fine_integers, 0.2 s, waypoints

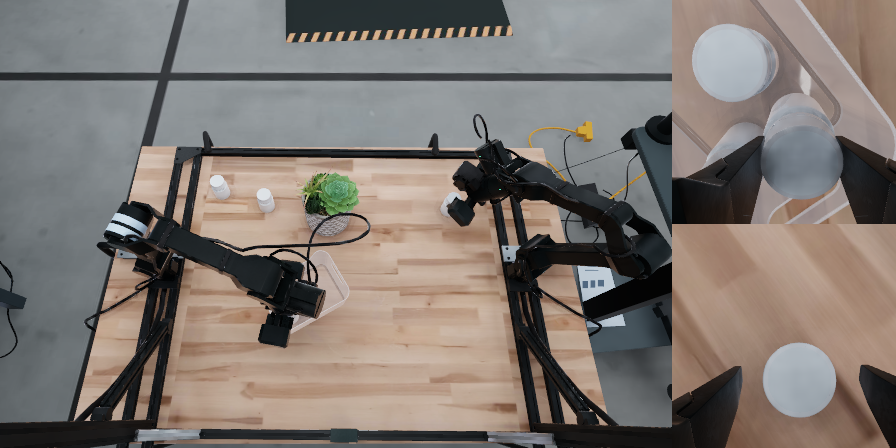R 190 -301 76, 27 39 -88, 82 -58 -1, 62. L -117 131 85, -1 -9 -100, -99 17 0, 37. Camera -339 25 1046, 42 -1 -91, 1 -100 1
18997,-30100,7620,-25215,-13028,-6399,6190,-11672,13150,8480,19788,-23542,895,3657

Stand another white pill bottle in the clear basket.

19014,-29994,7316,-25260,-12992,-6403,6248,-11671,13145,7921,19850,-23504,902,2550
